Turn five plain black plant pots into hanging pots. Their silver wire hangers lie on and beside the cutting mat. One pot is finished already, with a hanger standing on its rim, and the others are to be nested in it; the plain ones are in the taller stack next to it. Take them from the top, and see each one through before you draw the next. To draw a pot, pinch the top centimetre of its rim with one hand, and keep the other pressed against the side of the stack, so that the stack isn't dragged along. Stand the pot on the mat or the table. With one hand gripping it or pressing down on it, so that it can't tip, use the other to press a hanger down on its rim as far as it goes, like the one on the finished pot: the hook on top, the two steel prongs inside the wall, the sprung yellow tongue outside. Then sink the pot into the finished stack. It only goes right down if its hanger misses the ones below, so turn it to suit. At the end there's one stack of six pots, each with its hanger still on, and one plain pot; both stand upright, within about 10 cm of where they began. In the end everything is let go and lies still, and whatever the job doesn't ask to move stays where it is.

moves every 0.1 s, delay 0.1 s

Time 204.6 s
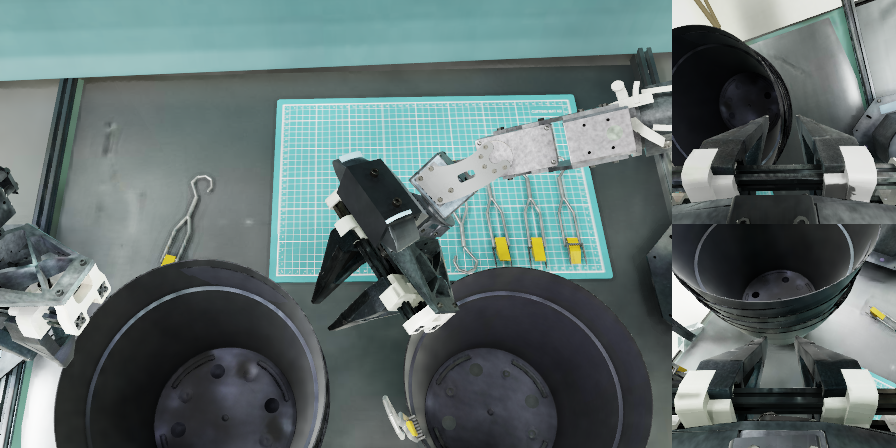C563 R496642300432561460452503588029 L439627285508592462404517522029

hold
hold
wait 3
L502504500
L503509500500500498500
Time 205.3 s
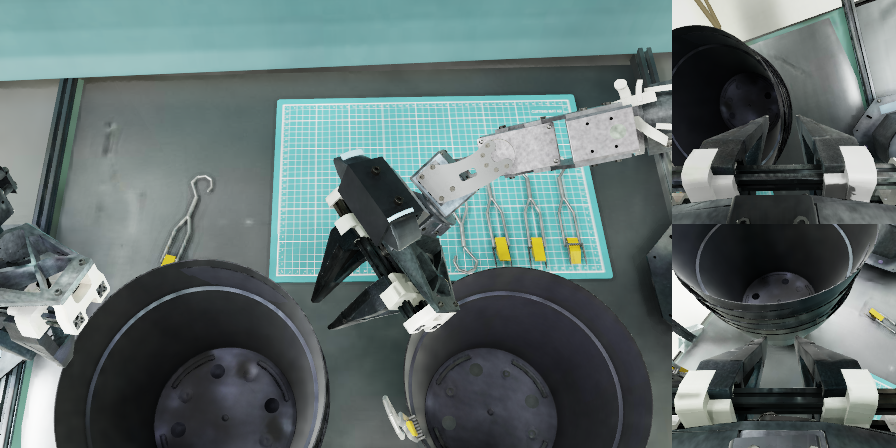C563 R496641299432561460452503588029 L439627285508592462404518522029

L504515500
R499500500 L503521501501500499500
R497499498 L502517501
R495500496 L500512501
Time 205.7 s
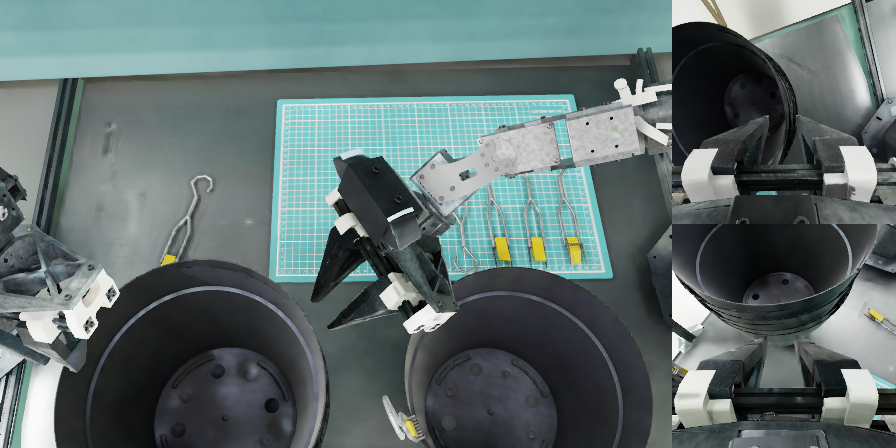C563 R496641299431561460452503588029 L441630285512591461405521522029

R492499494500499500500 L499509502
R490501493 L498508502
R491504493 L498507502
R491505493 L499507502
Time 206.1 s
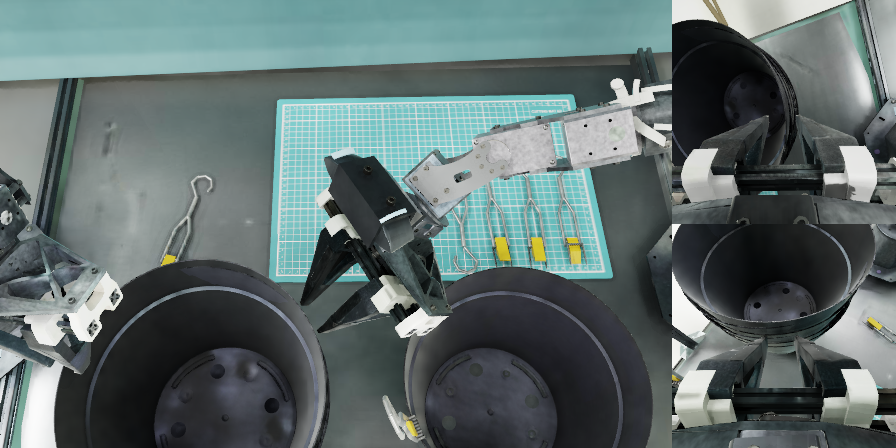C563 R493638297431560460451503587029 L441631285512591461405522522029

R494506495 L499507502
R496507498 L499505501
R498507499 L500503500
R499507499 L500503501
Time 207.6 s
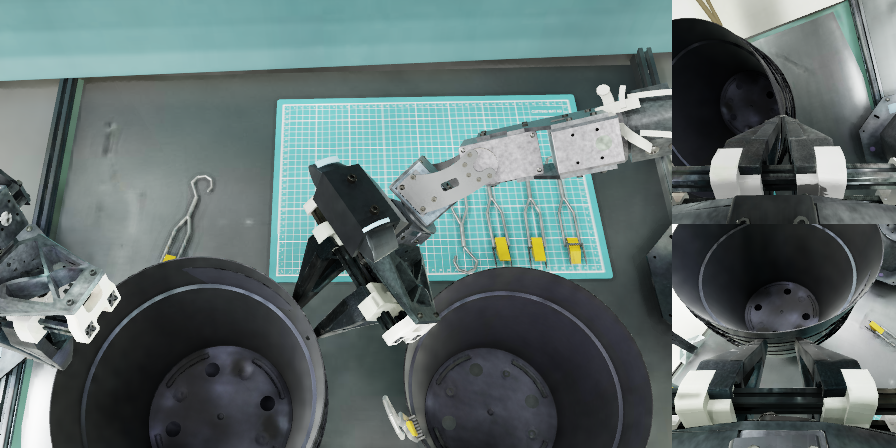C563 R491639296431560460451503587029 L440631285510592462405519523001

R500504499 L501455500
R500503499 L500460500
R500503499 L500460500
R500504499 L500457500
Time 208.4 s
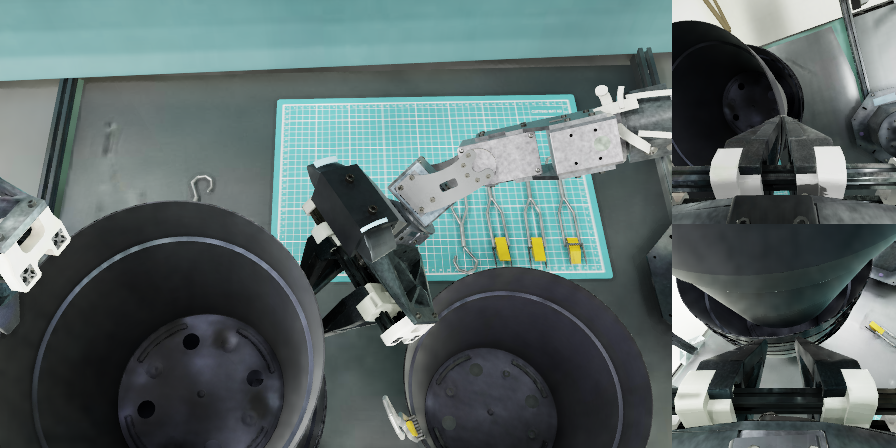C563 R490639296431560460451503587029 L441604286510592462405520523001

R500503498 L498471499
R500503499 L498475499
R501503499 L498479499
R501502499 L499482499
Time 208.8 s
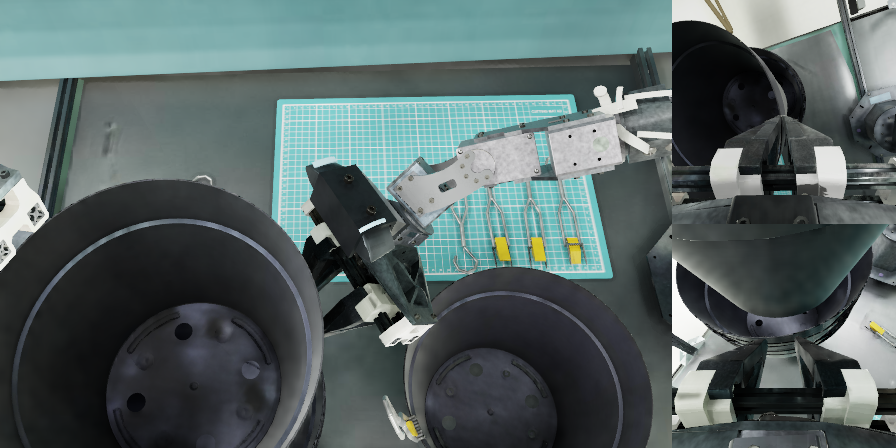C563 R490639296431560460452503587029 L441596286510592463405520523001

R501502499 L498487500
R501502499 L499489499
R501503499 L499489500
R501504499 L498488500
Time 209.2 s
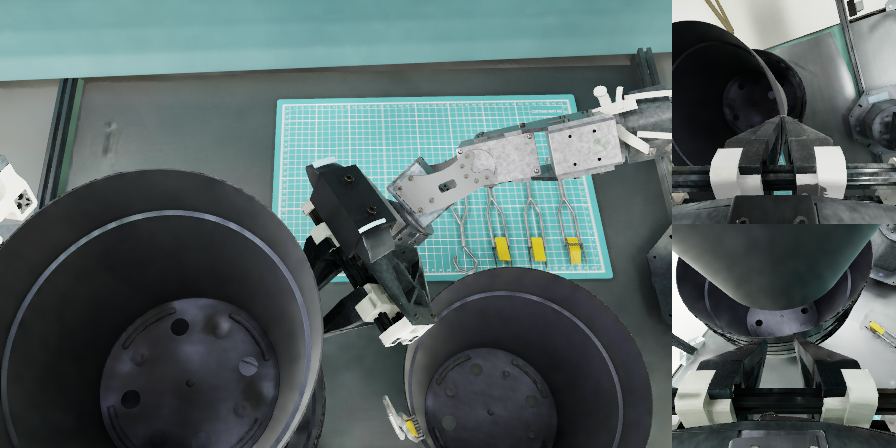C563 R490639296431560460452503587029 L441593285510592462405520523001

R501504499 L498488500
R501502499 L498488499
R501503499 L499491499
R501503499 L499494499
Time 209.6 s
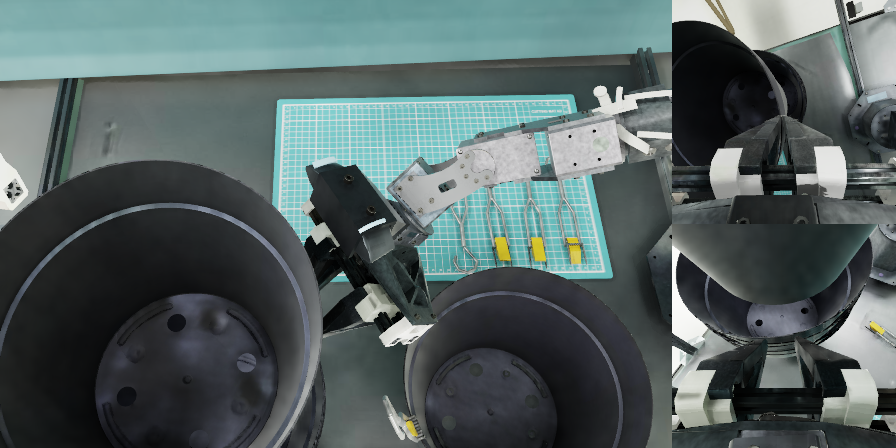C563 R490639296431560460452503587029 L441590286510592462405520523001

R501503499 L498496499
R501502499 L498496499
R501502499 L498496499
R501502499 L498496499
R501502499 L498497499
R501502499 L498498500
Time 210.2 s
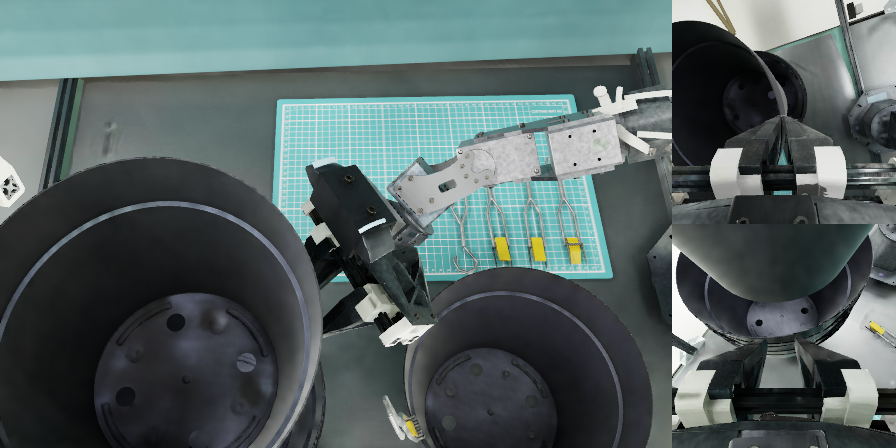C563 R490639296431560460452503587029 L441589285510592462405520523001

R501502499
R501503499
R501502499
R501502499
R501502499
R505503502 L500499502500499499500
R509505506500498500500 L501498504500498499500
R517512517502495499510 L506494516500493500500
R524516526504492499510 L510490529500488500500
R519508526502495500506 L510492526500490500500
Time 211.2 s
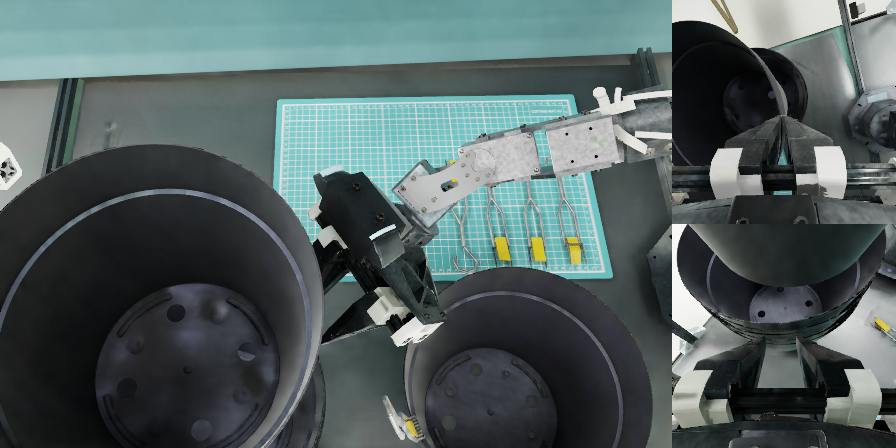C563 R494643297435562457446502584035 L441587288513592462404521518001

R517504527502495500500 L511495528500489500500
R518505526504493500500 L513496531500489500500
R520507525505492500500 L515496536500487500500
R520508528506493500500 L516500539500486500500
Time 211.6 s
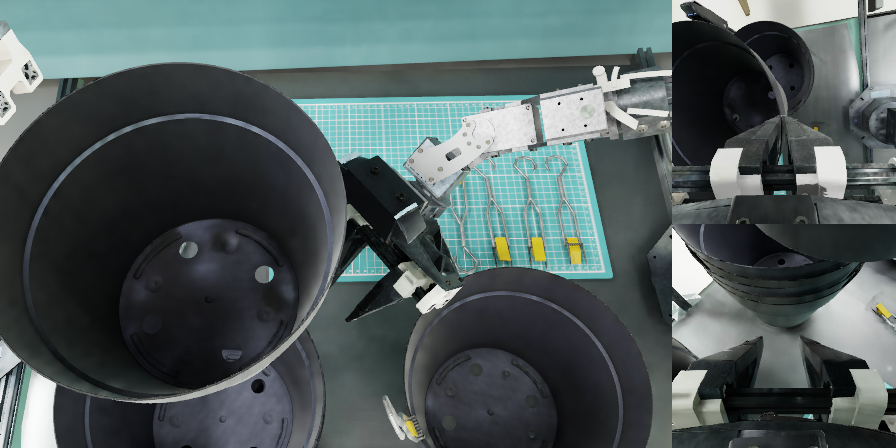C563 R499648304439565454440500580038 L444585297518591464403522506001

R520508529507493500500 L514504539500486500500
R519507526506494500500 L513506536500488501500
R519507525507494500500 L514510535499488500500
R521508526508493499500 L514516535499489500500
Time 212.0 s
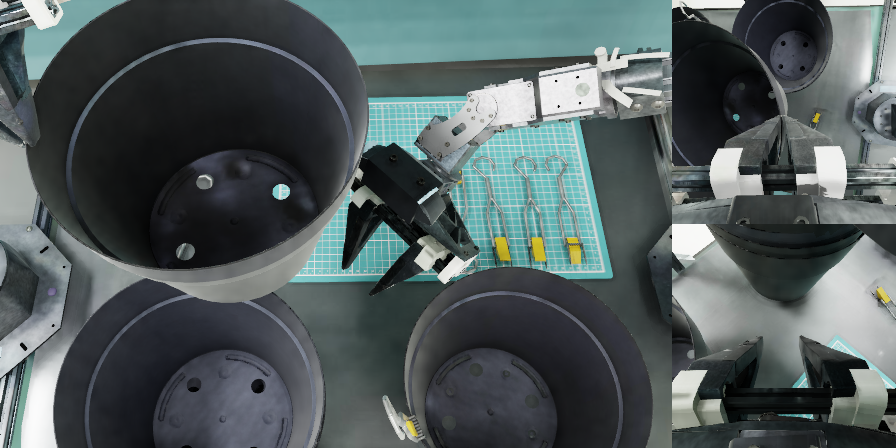C563 R504653313445570454432495574038 L448584311525591468403523489001

R518505523507494499500 L512517531499490501500
R518506523508494499500 L511522530499491502500
R520508524509494499500 L512527530499492502500
R517506520507495499500 L510524525499494502500
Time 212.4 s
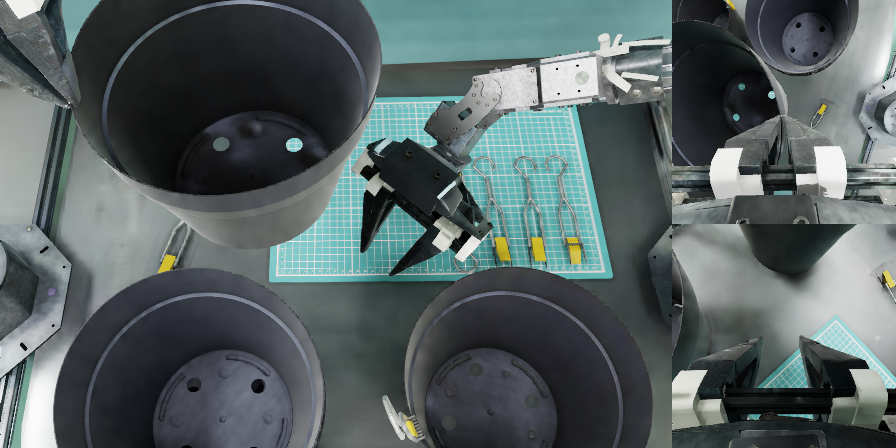C563 R511658321451576457425489566038 L452589323531591472406524475001

R517505522508495499500 L510527524499494501500
R520507523510494498500 L510531525500495501500
R516504518507496499500 L508525519500496501500
R516505519508496499500 L508526519499496501500
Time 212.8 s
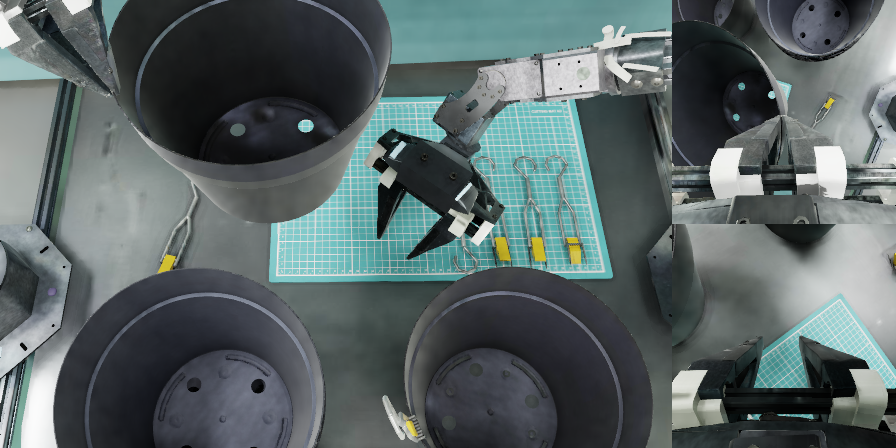C563 R516663327457582462420485558038 L455597331534590474408525468001

R518506521510495498500 L509530520499497501500
R520508523512494497500 L510535523499496502500
R520508524512494497500 L510535522499496502500
R520509523512494497500 L509534519
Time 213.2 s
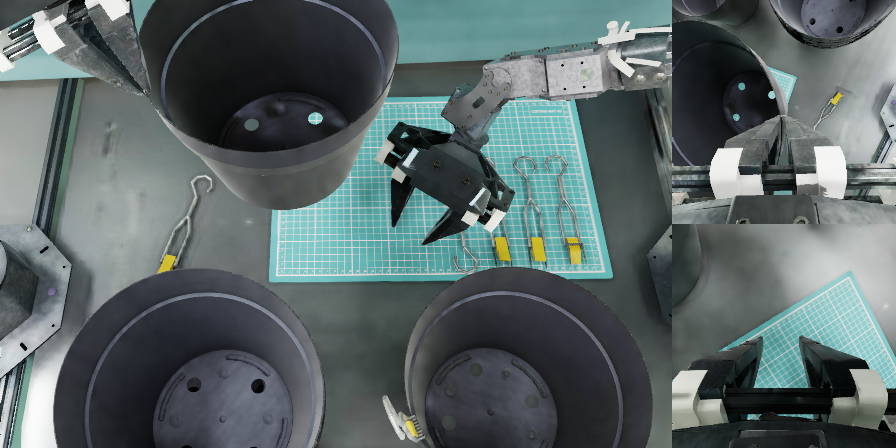C563 R521667333463587469416482550038 L459605338535590475410525464001

R519508522512494497500 L509534518499498501500
R518508521513494496500 L509532517
R517507520513494496500 L508531516
R517507519513495496500 L508529514
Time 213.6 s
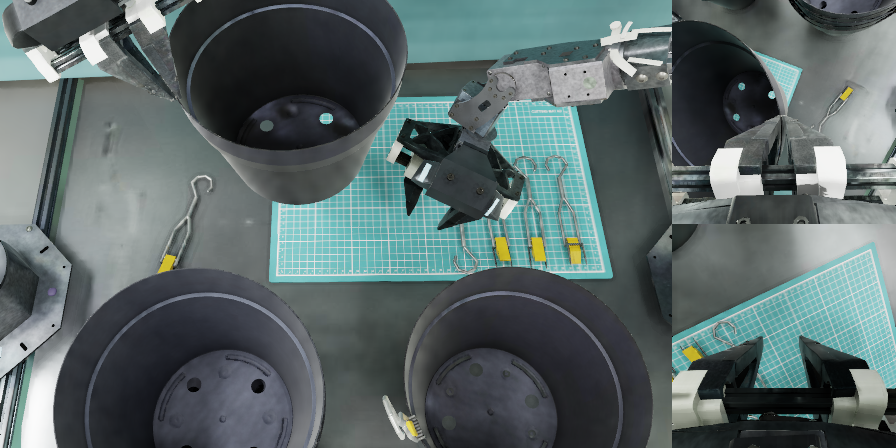C563 R526671340470593480410479540038 L462615344536590476411525462001

R516506518512495496500 L507529513499499501500
R516506516512495496500 L507528511
R516506515513495495500 L506526511
R515506513513495495500 L506525510
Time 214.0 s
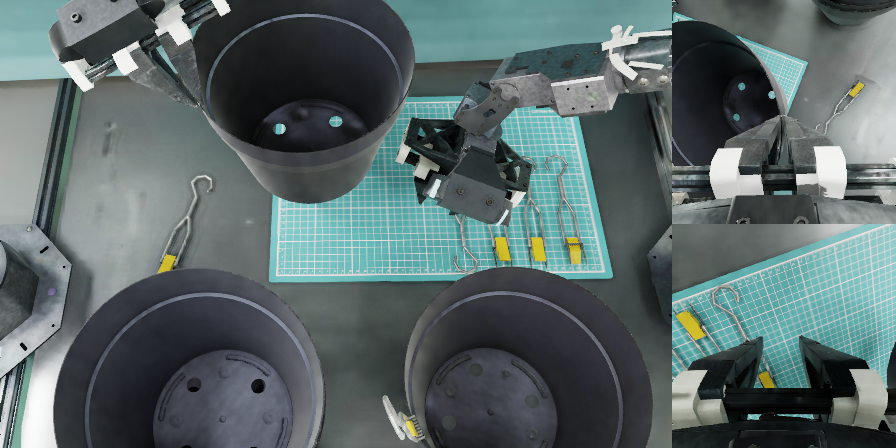C563 R530674346476597492407479530038 L465623348536590477411525462001

R513506512513494495500 L505525510
R513506512513494495500 L505523509
R513507512514494494500 L505522508
R513507512514494493500 L505521508
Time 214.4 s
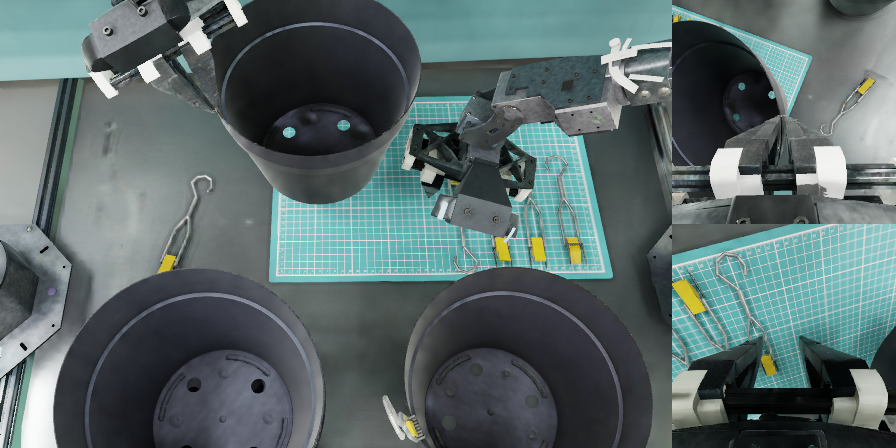C563 R533677351482598507404481520038 L467630352536590477411525461001

R513508511514494493500 L504521507
R513509510514494492500 L504520507
R513509510515494491500 L503519506
R512509510516493490500 L503518505
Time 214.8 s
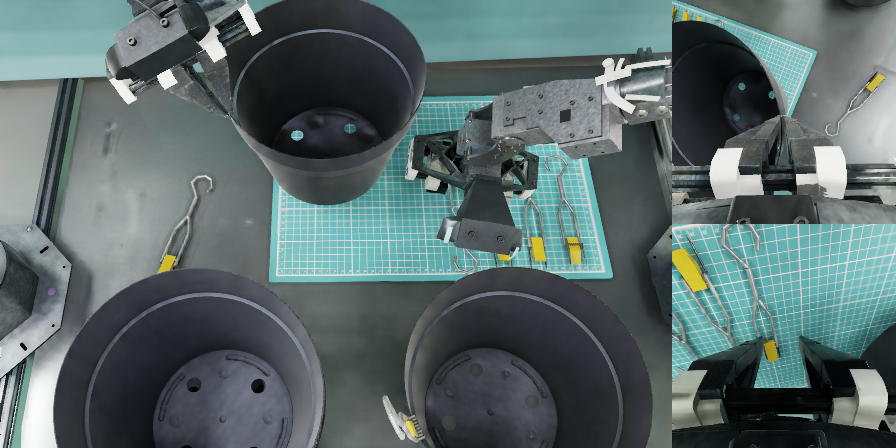C563 R536679354487597520402485511038 L469635354536590477411525461001

R512509509517493490500 L503517506
R512508508517493490500 L502517504
R511506507515493490500 L501517503
R510504506510496493500 L499517502
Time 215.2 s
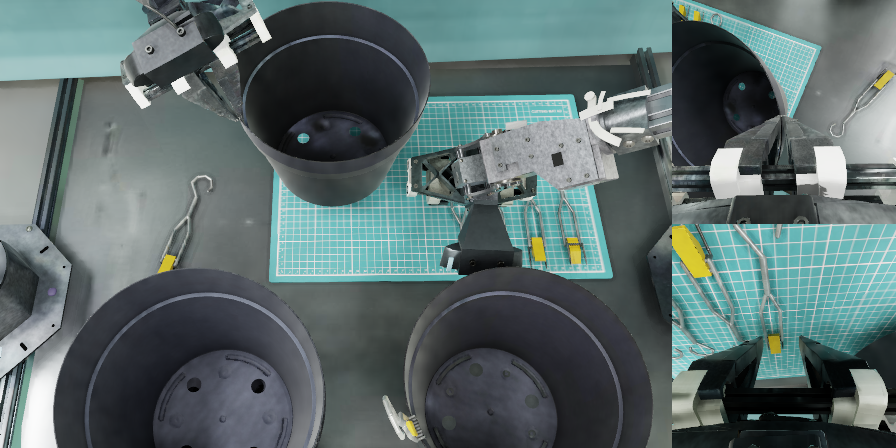C563 R538682356495592540400494501038 L471640356536590477411525461001

R508503505506498495500 L498516500
R508502504503499497500 L497513499
R507501503 L498512499
R507501503 L498512499
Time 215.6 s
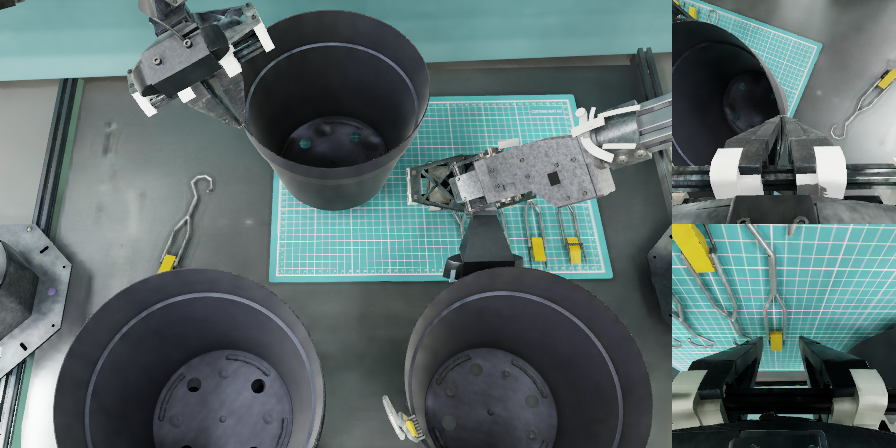C563 R538682357497589546400498497038 L471644357536590477411525461001

R506501502 L498512499
R505500502 L497511498
R503499502 L497510498
R502499502 L497507498
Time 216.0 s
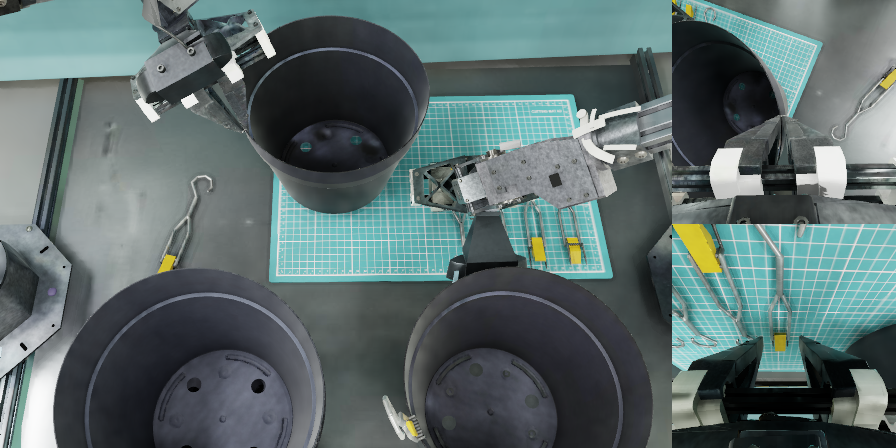C563 R539683357498589546400500497038 L471646357536590477411525461001

R501498501 L497506499
R501498501 L497504499
L497504499
R499498501 L497504499
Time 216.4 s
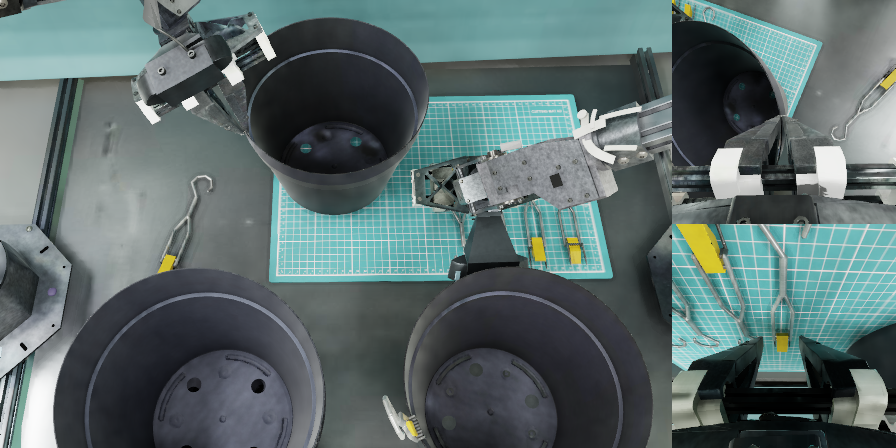C563 R540683357499589546400500497038 L471647357536590477411525461001

L498503499
L499502499
hold
hold
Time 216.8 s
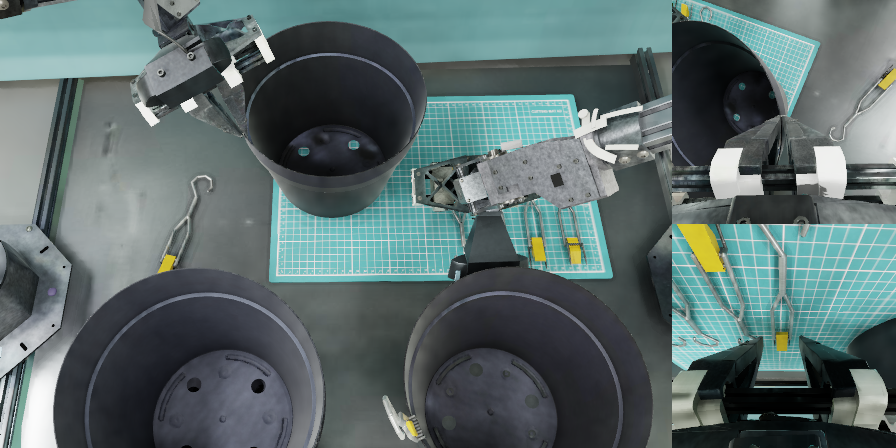C563 R540683357499589546400500497038 L471648357535590476411524461001

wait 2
R499504500
R499509501
R500509501
R502512501 L500501500
R503513500
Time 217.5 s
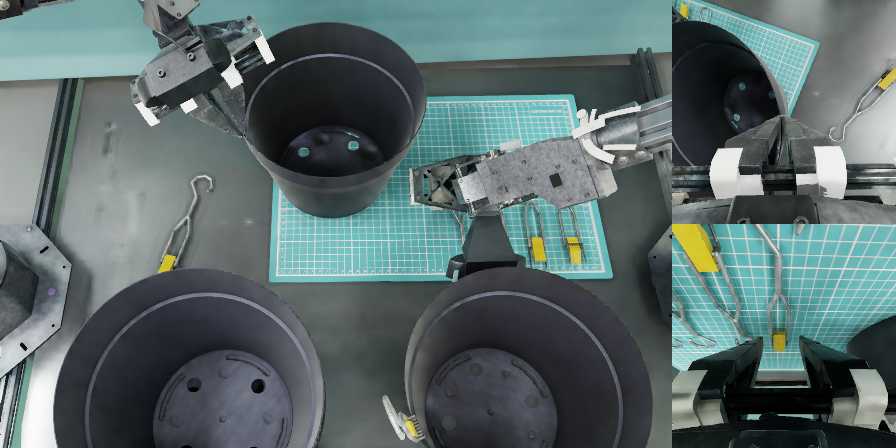C563 R539683358497588547400499497038 L471648357535590476411524461001

R503514500500501499500
R503515501 L500501500
R503514500
R503512500
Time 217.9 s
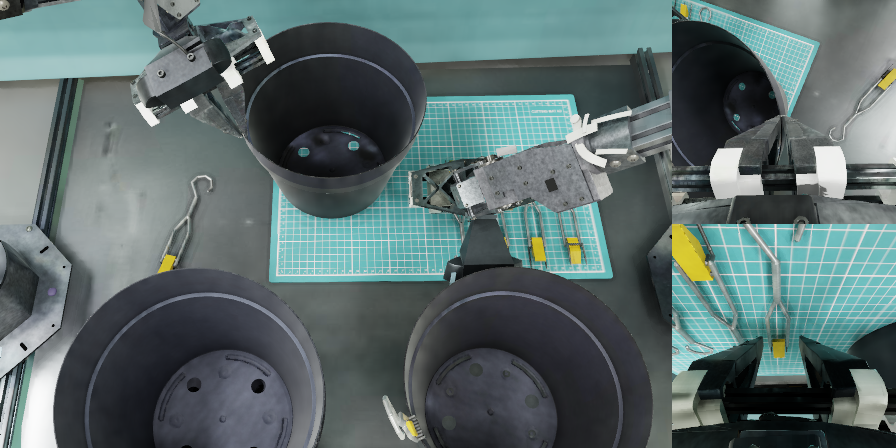C563 R539686358497588547400498497038 L471648356535590476411524461001

R504510500 L500501500
R504508500
R503507499
R503506499
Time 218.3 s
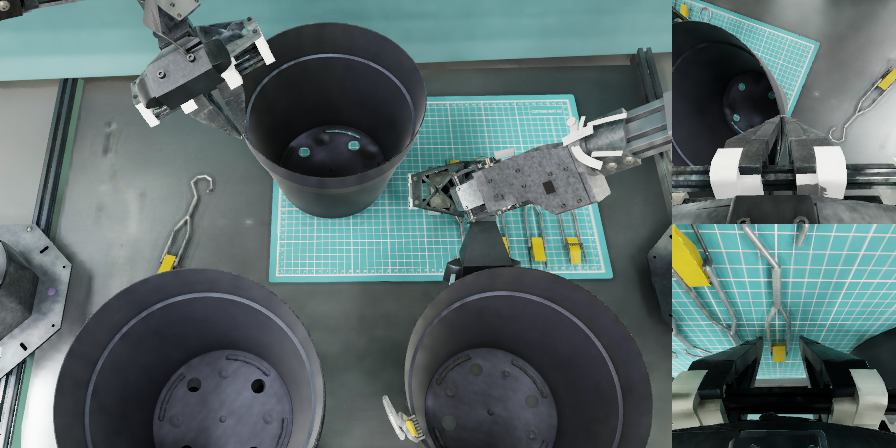C563 R539687358497588547400498497038 L471648356535590476411524461001

R503506499
R503505499
R502503500
hold
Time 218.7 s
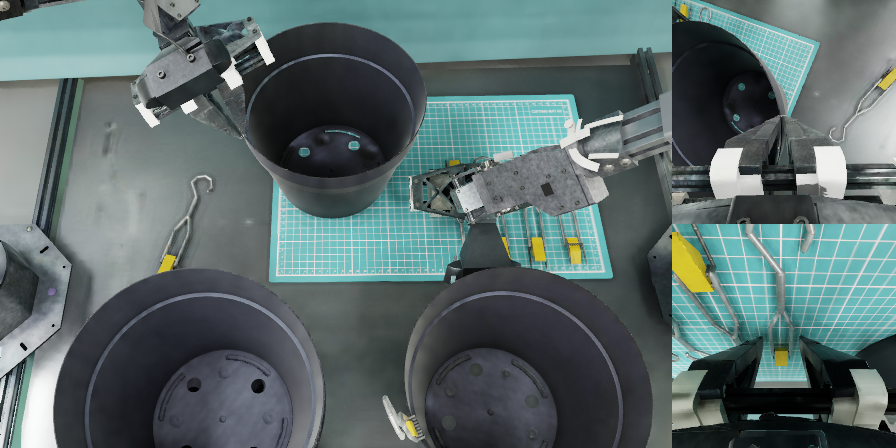C563 R540689358498588547400499497038 L471648356535590476411524461001

hold
hold
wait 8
R499500499500500500462
R499500500500500500462
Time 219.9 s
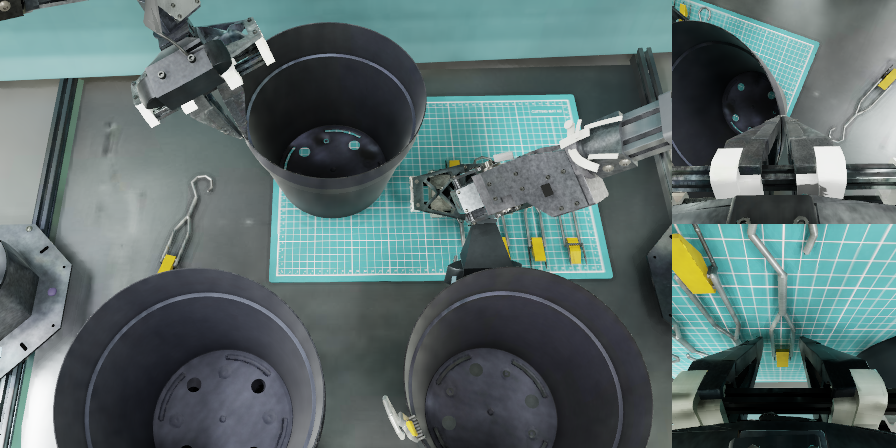C563 R540689358498588547400500497031 L471649356535590476411524461001

R499500500500500500477
R500500499500500500479
R499499499500500500479
R499500499500500500479
R500494500
R501489500499501502490
R503479501495503506490
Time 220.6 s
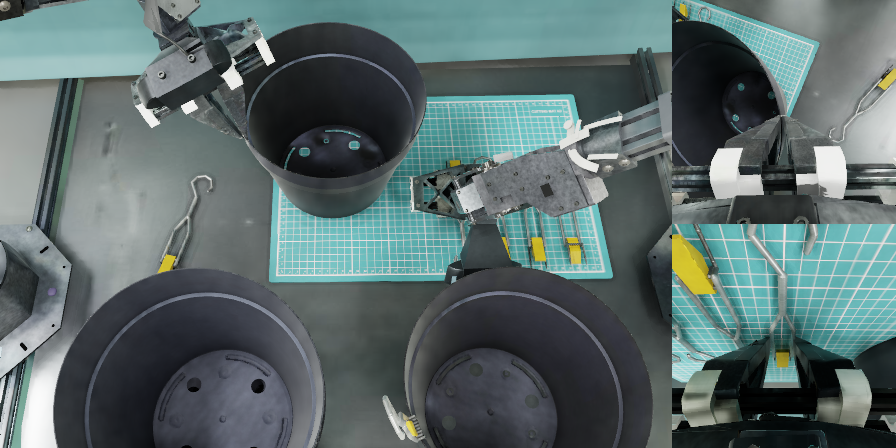C563 R540689358499588547400500498023 L471649356535590476411524461001

R504469503492503509490
R508465506489506512490
R509463506486507515490
R508462505485508517490
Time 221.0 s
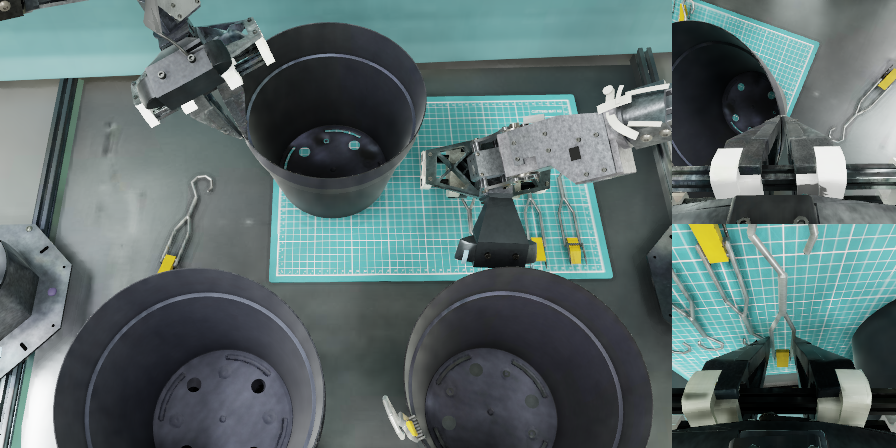C563 R542680359492592537401490503023 L471649356535590476411524461001

R507463505484508517490
R505465504484508517490
R504466504483509516490
R502468503483509515490
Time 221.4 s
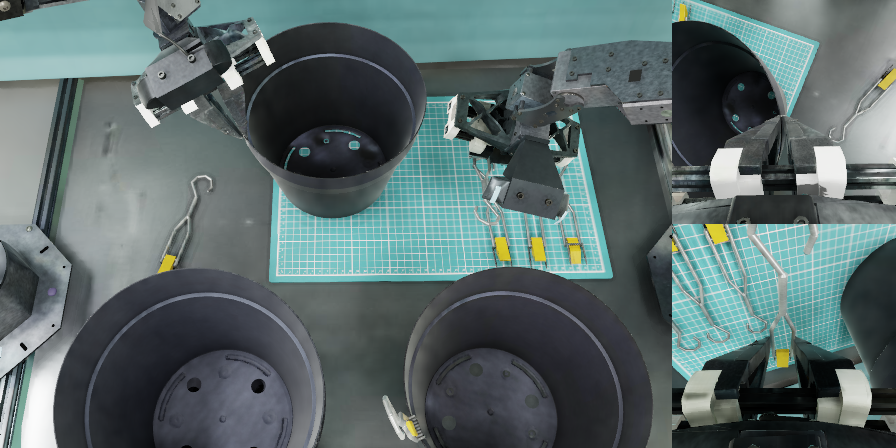C563 R545668361477595521405474515023 L471649356535590476411524461001

R499469504484508515490
R494466505484508516490
R493465506484508517490
R491465507484509517490
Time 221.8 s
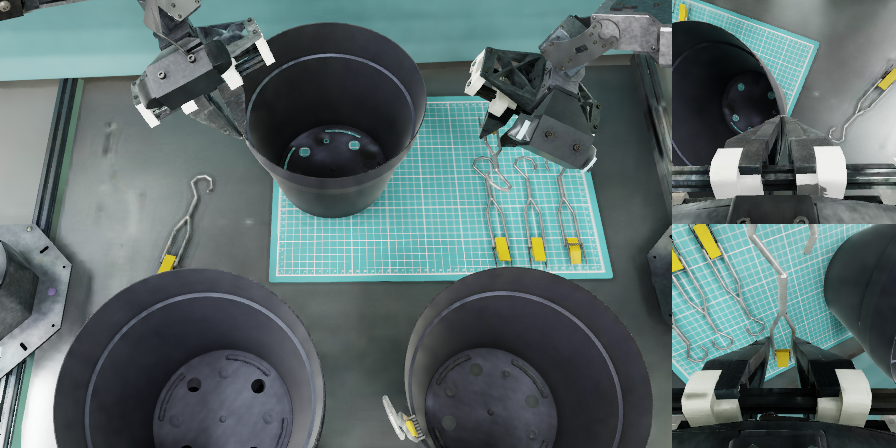C563 R546659362464593504411465530023 L471649356535590476411524461001

R491465507483509517490
R489466506483508516490
R489467507483508516490
R488469507484508515490
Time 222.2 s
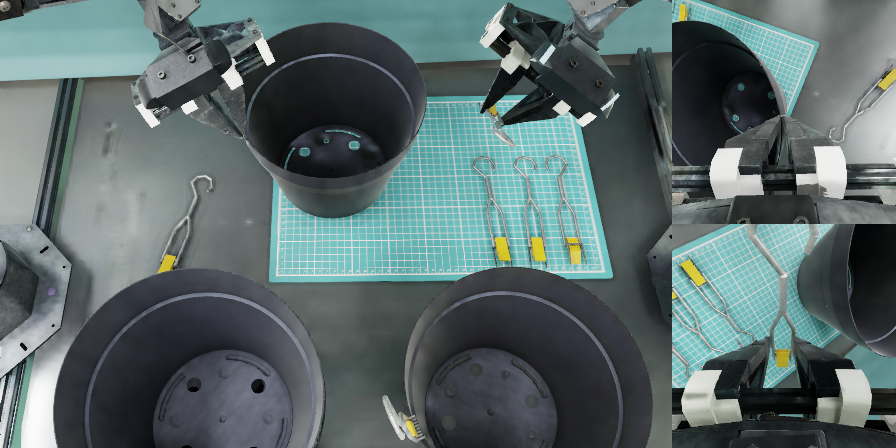C563 R545650364449585490422458547023 L471649356535590476411524461001

R488472507484508515490
R487474507483508514490
R485475508482509514490
R485476509482509514490
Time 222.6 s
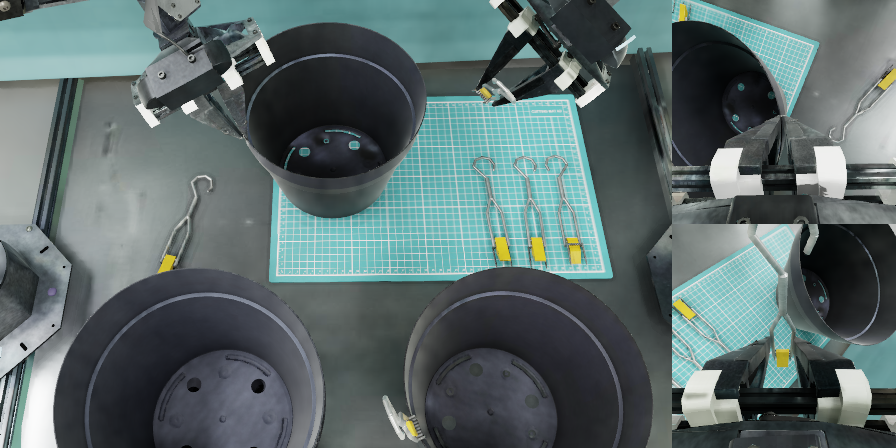C563 R542643365435574480434459563023 L471649356535590476411524461001

R485476509482509515490
R485478509483509514490
R485480509483509514490
R484481509483510513490
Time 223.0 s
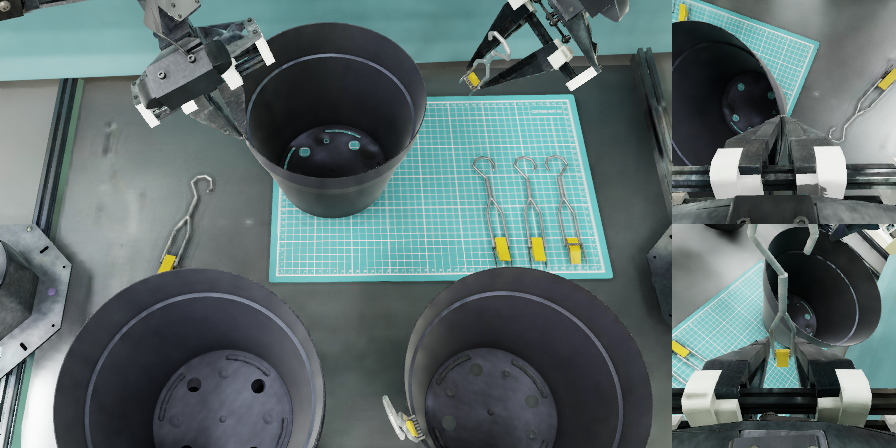C563 R538637367423558473447465577023 L471649356535590476411524461001

R485482509482511513490
R486485509481511513490
R487489509481511512490
R491493506486508508490
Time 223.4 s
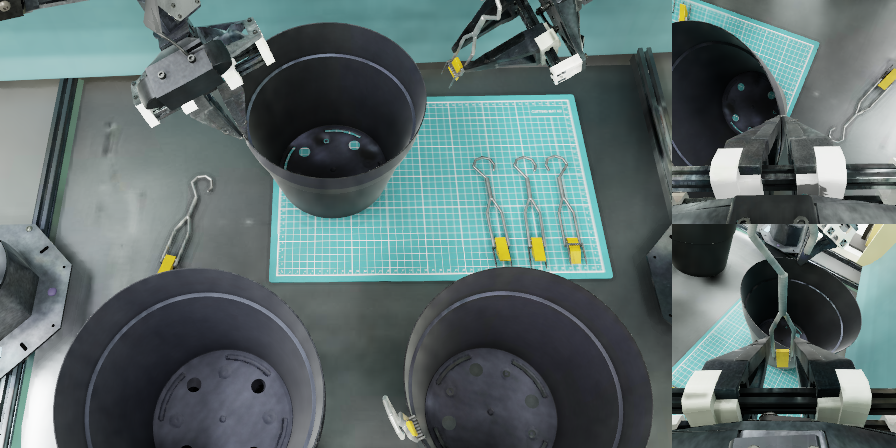C563 R533633370413542473461475588023 L471649356535590476411524461001

R492494505487507508490
R492495506487508509490
R493496506487508508490
R493496506487509508490
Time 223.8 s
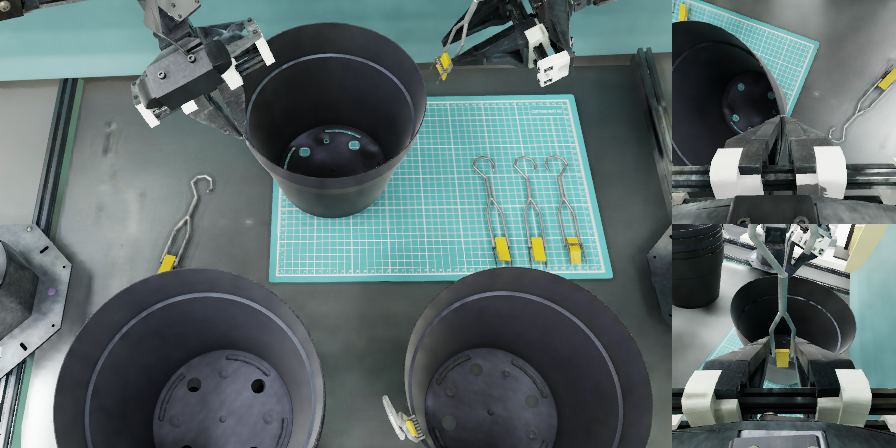C563 R530632371408530475470486594023 L471649356535590476411524461001

R493497507487510508490
R495498505490507507490
R496498503492505505490
R496498502493504505490
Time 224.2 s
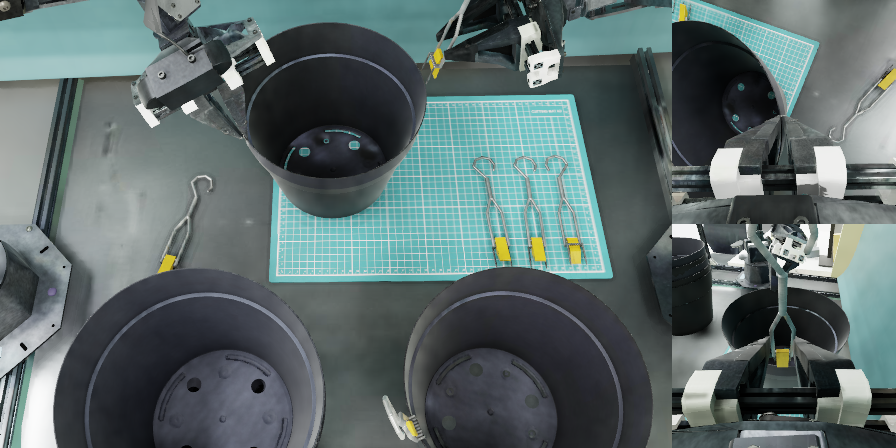C563 R529632373404521481480497598023 L471649356535590476411524461001

R496497501496503504490
R497498500498502503490
R497497499
R498498499
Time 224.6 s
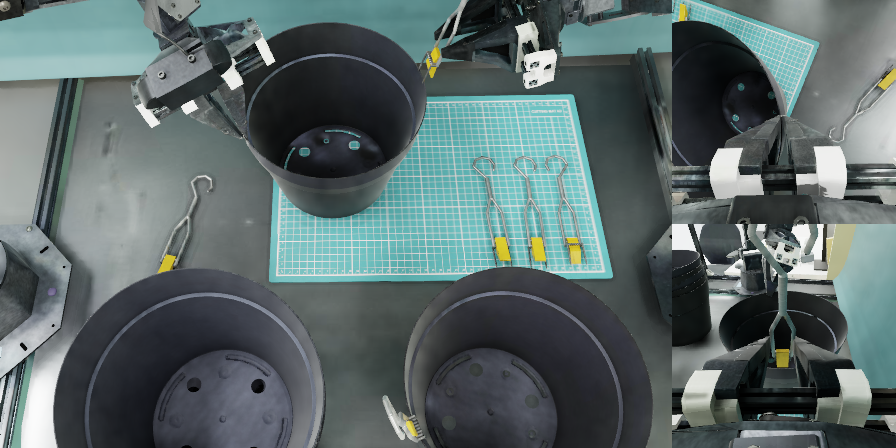C563 R528632374403518483483501599023 L471649356535590476411524461001

R498497499
R498497499
R499498499
hold
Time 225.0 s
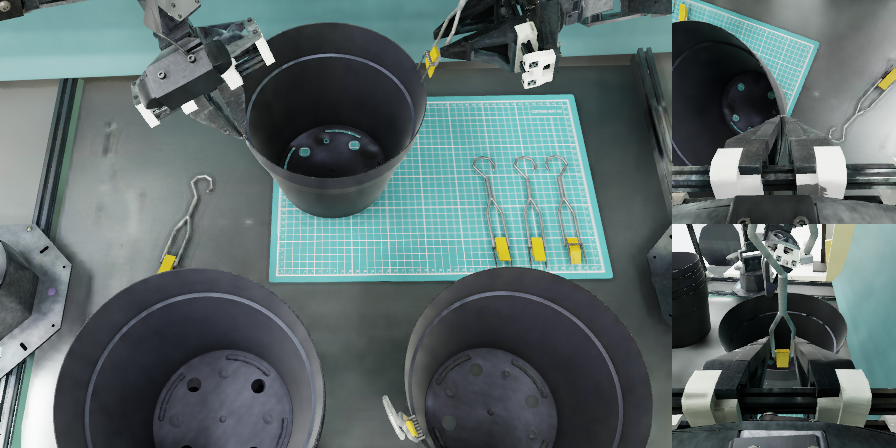C563 R528631374403517484484501599023 L471649356535590476411524461001

hold
hold
R500502500
R500504500
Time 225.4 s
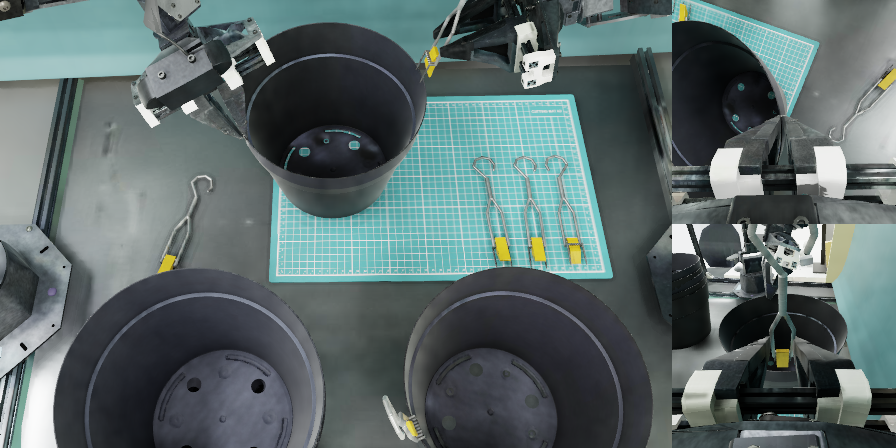C563 R528631374403517484484501599023 L471649356535590476411524461001

R499506500
R499508500
R500506500
R500505500
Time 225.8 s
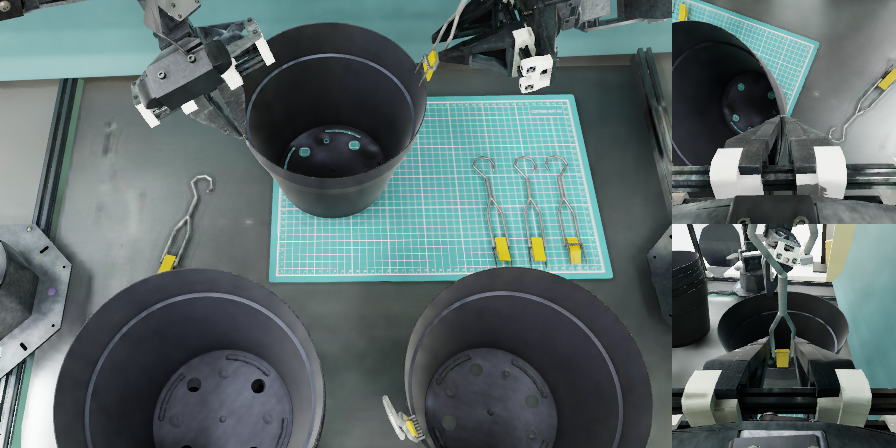C563 R528633374403517484484501599023 L471649356535590476411524461001

R500505501499501500490
R500504501
R500503501
hold
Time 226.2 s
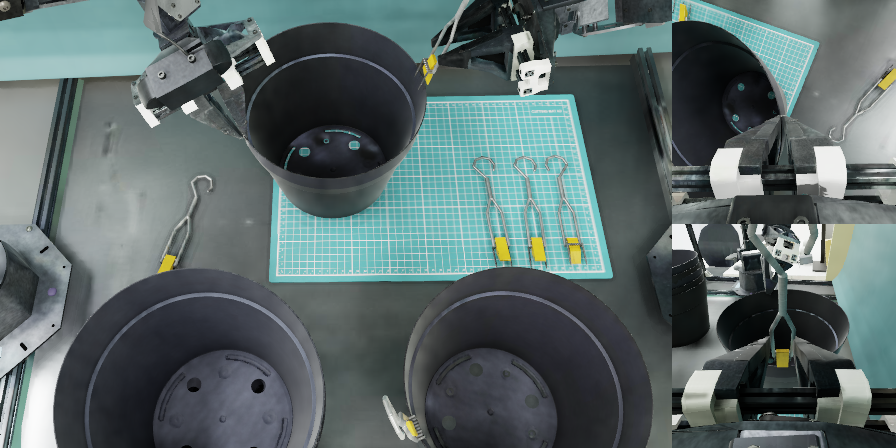C563 R528634374403516484484501599023 L471649356535590476411524461001

hold
hold
R501504500
R502507500501501500490
R500511500
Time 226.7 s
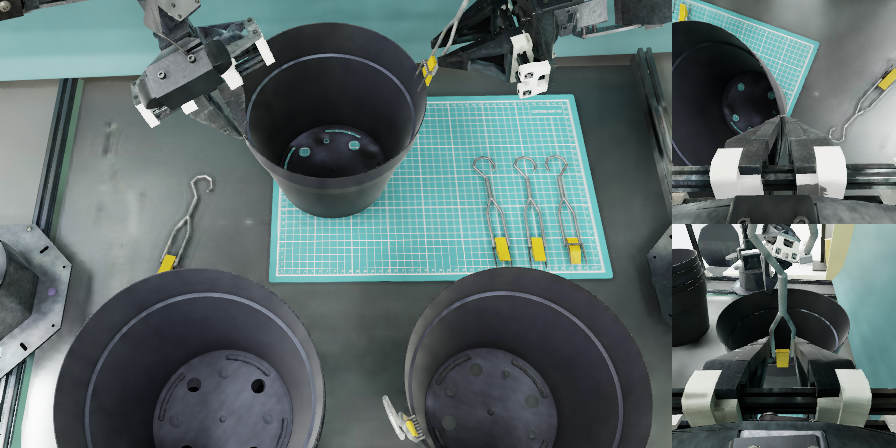C563 R528635374403516484484501599023 L471649356535590476411524461001

R499513500
R498510500
R499510500
R499510499
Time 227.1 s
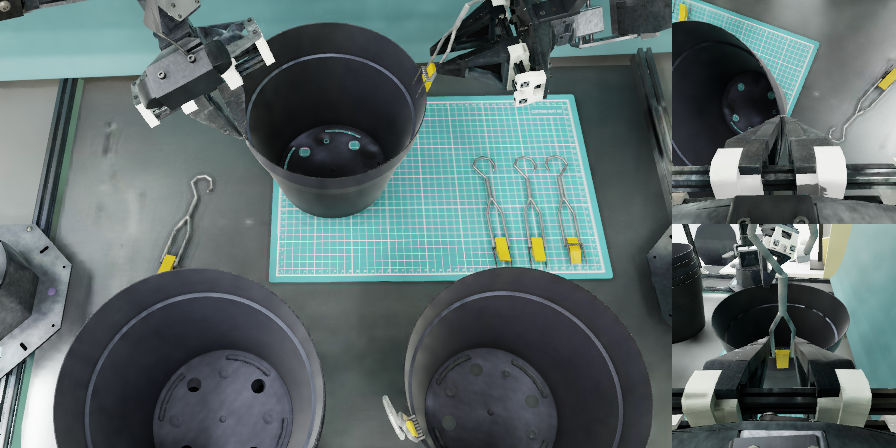C563 R528639374402516486486500599023 L471649356535590476411524461001

R498511498
R498510498
R498509498
R499507497499499498490
